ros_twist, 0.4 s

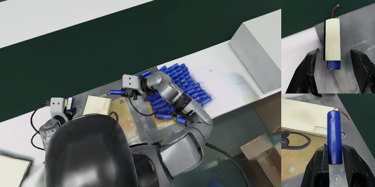R 287 -76 98, 29 75 -59, 94 -33 5, 18. L 337 163 12, 64 -29 -71, -39 -92 3, 41. Camera 8 -55 764, 35 -12 -93, -36 -93 -2

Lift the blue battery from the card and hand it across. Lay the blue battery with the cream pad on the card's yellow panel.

right_twist: {linear: {x: 0.000, y: 0.000, z: 0.000}, angular: {x: 0.00, y: 0.00, z: 0.00}}
right_gripper: {position: 0.000}
left_twist: {linear: {x: 0.007, y: -0.002, z: -0.008}, angular: {x: 0.00, y: 0.00, z: 0.00}}
left_gripper: {position: 0.040}
